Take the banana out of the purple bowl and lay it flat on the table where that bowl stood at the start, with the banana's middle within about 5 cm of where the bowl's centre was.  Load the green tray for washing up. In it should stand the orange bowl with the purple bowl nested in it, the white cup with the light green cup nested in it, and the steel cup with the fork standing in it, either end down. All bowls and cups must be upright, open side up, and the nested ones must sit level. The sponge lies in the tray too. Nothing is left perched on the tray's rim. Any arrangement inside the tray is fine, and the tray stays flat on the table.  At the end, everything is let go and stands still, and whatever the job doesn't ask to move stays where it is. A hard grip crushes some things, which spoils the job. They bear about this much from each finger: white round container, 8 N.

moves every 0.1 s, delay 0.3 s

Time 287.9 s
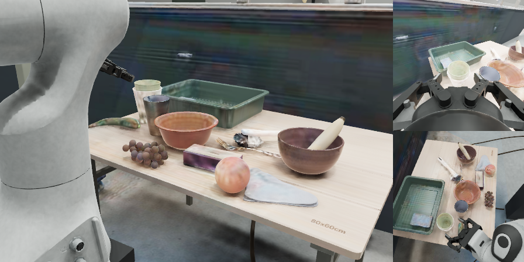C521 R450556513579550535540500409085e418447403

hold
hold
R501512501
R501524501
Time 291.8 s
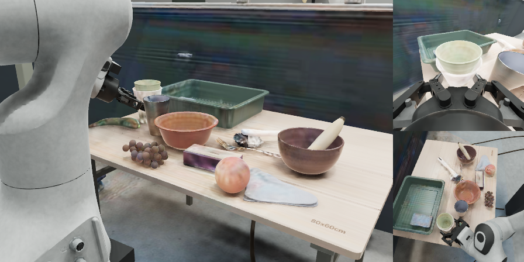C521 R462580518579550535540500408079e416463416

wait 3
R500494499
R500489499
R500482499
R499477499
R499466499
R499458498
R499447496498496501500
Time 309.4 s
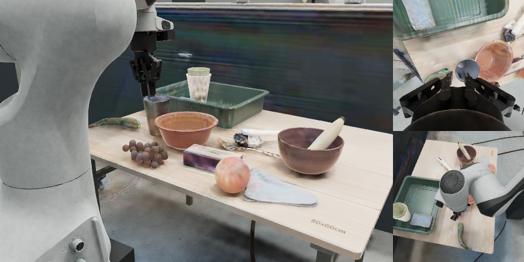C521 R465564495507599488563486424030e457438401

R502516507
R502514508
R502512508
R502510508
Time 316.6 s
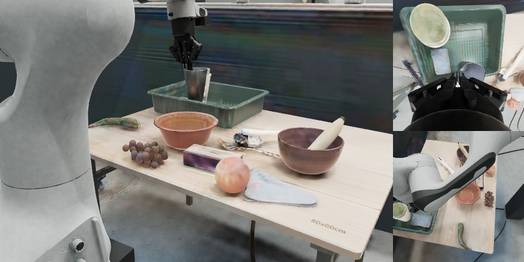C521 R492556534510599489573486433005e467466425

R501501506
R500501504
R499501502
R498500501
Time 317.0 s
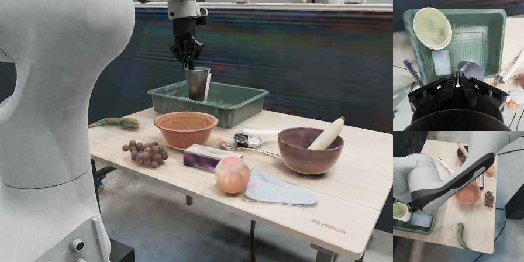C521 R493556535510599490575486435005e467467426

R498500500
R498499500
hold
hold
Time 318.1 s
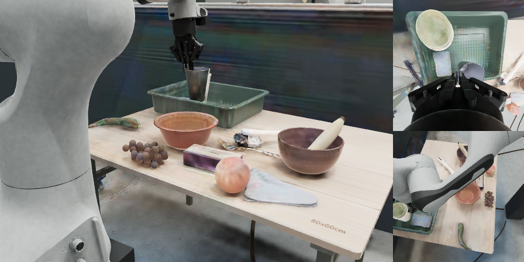C521 R493557537510599492575487436005e467468426

R495515495
R495513495
R495512495
R495511495
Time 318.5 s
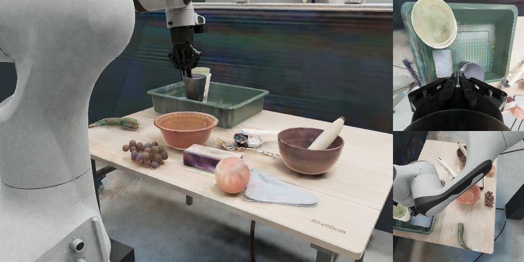C521 R491563537510599492576487437005e467470427

R496511495
R496511495
R496510495
R497508495
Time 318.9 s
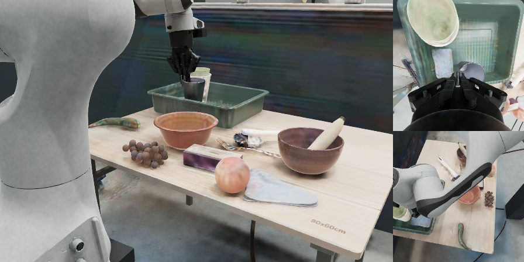C521 R490566537510599492576487437005e466470427

R497505496
R498503496
R498503496
R498503496
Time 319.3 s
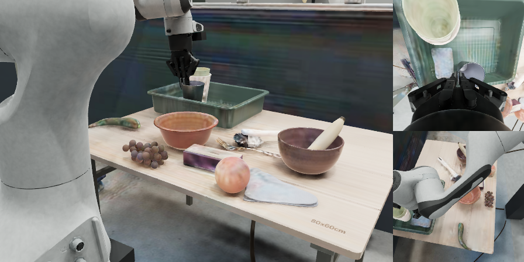C521 R490568536510599492576487437005e466471428

R498503496
R498502496
R498502496
R499502495
R499502495
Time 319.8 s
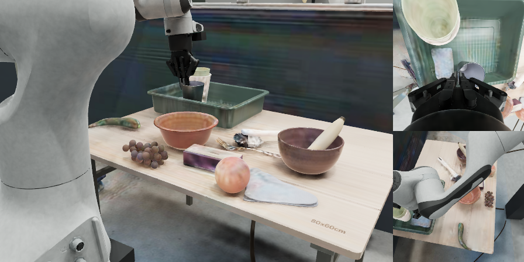C521 R490568536510599492576487436005e466471428

R499502496
R499502496
R499502496
R500502497
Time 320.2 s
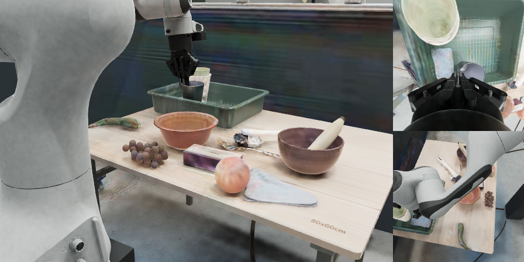C521 R490568536510599493575488435005e466470427

R500502498
R501502498
R501502499
R501502499
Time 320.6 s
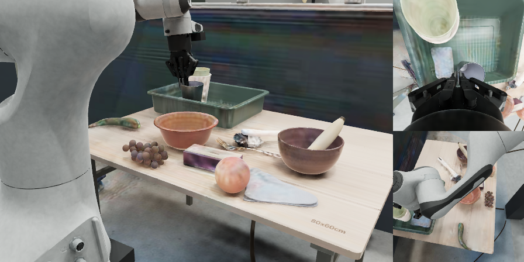C521 R489568536510599492575487435005e466469427

R501502499
R501502499
R501502499
R501502499
R501502499
R501502499
R501502499499500500517
R501502499499500500517
R501502499499500500516
R502497503500499500508
R503492507
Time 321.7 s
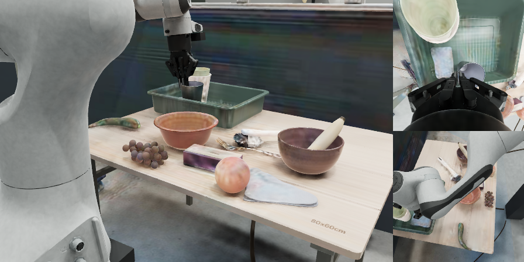C521 R489569535510599492575487435010e466469427

R502491507
R502491507
R501494504
R501497502
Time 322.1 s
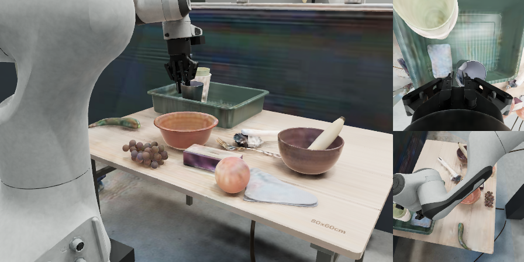C521 R489571534510599490575486436022e466470427

hold
hold
R499496500
R499490501
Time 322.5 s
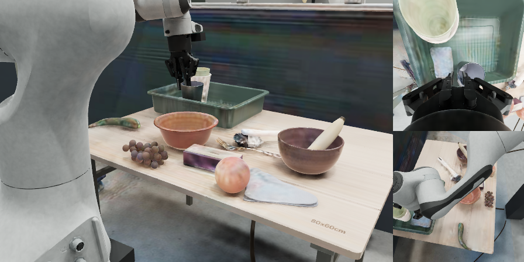C521 R489569536510599492575487435022e466470427

R498480502
R497472502
R499467493501499502500
R502466484503499503500
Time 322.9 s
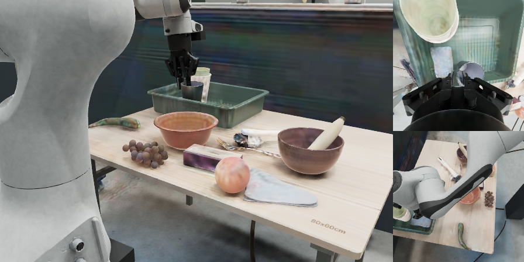C521 R489567536510599491575487436022e466469427

R505471471504498505510
R507478459504498506510
R507486452505498507508
R505492448506498508500
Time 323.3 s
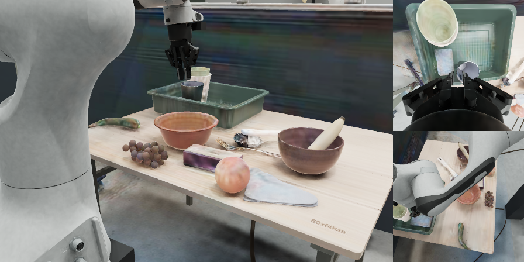C521 R490559536510599493576488436023e467466425

R504497446507498508500
R503500445507498508500
R503502445507498508500
R503503445507499508500
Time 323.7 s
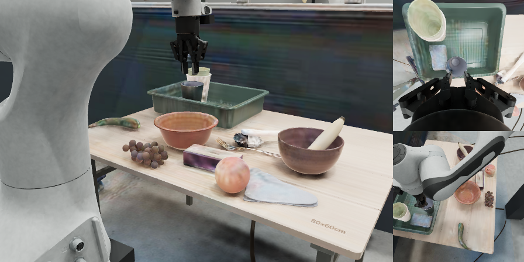C521 R494555528506600495578493438032e469456418

R504504446507499508500
R504504447507499508500
R505505448508499507500
R506505449508499507500
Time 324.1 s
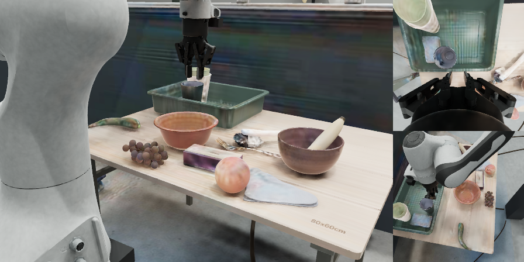C521 R498555514497600500580502440032e472446407

R506505449508500507500
R506505449508500506500
R507505450508500506500
R507505450507500506500
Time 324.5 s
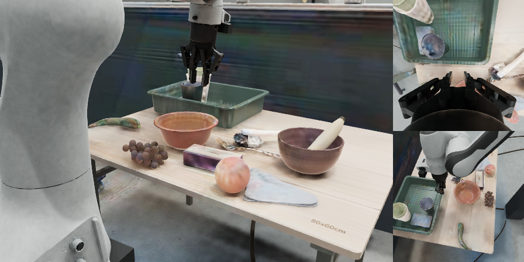C521 R501557503491599504581510443032e473441400

R508505450507500506500
R509505451507500505500
R509506452507501505500
R509506452507501505500
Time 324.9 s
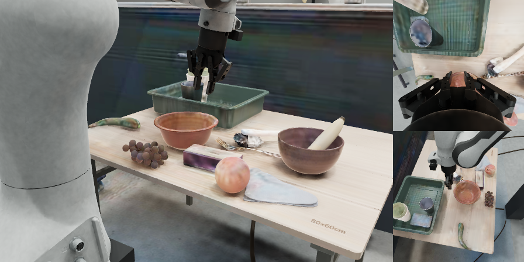C521 R504560490482598508582520446032e474436392

R509506452507501505500
R509506453507501504500
R506504464506501503500
R504504467505502502500
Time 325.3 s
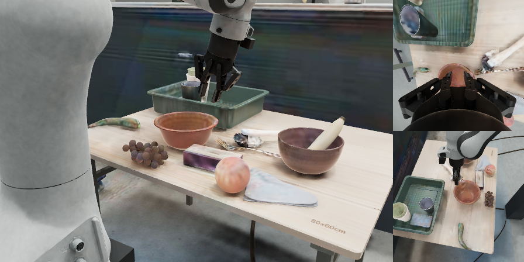C521 R507562479475596512581527449032e474434387

R503504471505502502500
R502504472504502503500
R502504474504502502500
R501505478503502502500
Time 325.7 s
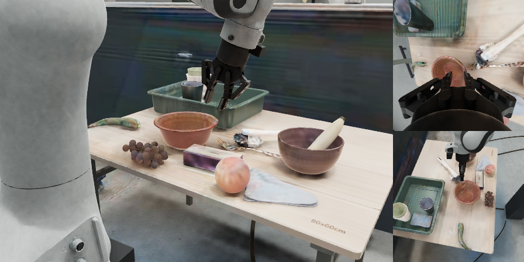C521 R511564468470594516581534452032e475432383

R498506482503502502500
R497507485503502503500
R496508487503502503500
R497509487503503503500
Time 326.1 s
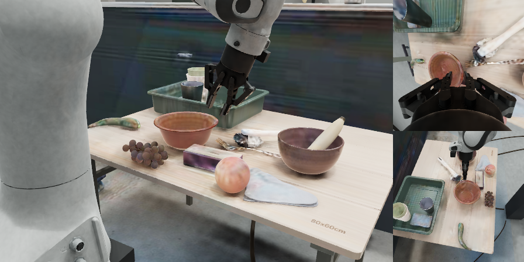C521 R512565464467593517580537454032e475432382

R497510488502503503500
R498510489502503502500
R499508491502503502500
R499506492501503501500
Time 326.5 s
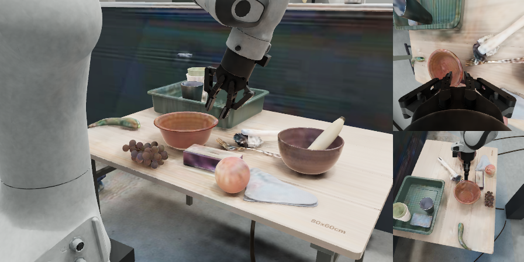C521 R511567462465592519580540455032e476432381

R500505493501503501500
R500504493501503501500
R500504494501503501500
R500504494
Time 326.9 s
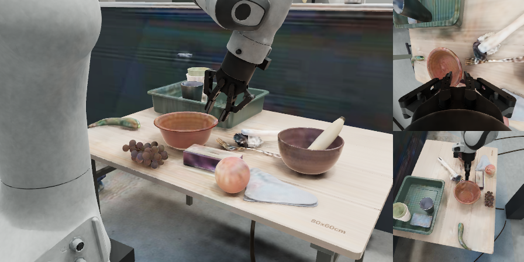C521 R511568461464591519580541456032e477432382

R501503495
R502502497
R502500499
R502499501
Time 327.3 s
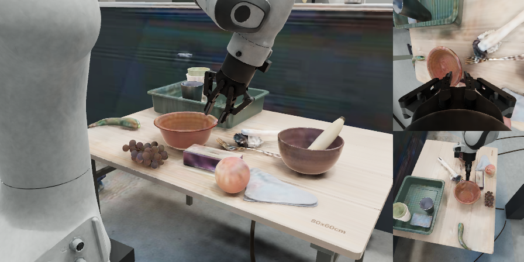C521 R510569460462590521578543455032e477432381

hold
hold
hold
hold
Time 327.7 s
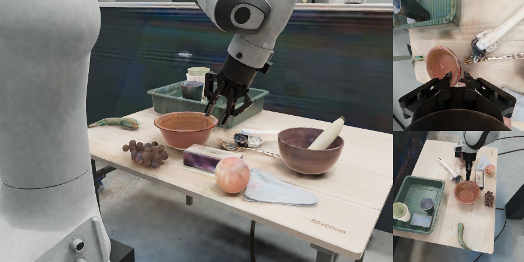C521 R511570459463590521578543454032e477432381

hold
R496507503
R494514504
R493518505
R493521505
R494520505
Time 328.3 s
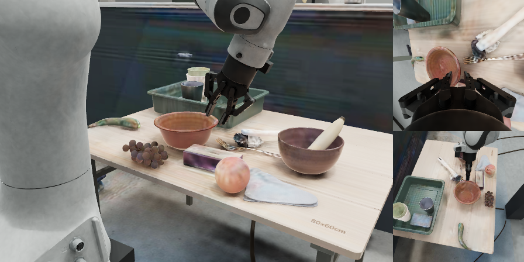C521 R511570459463591521578542454032e477432382

R495519506
R495517506
R496513505
R497512506
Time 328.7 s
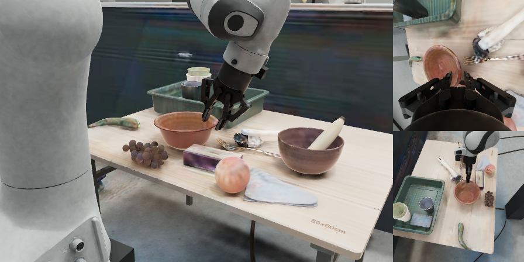C521 R509574460464591521578542454032e478433383

R497512506
R497513506
R497511506
R498509505
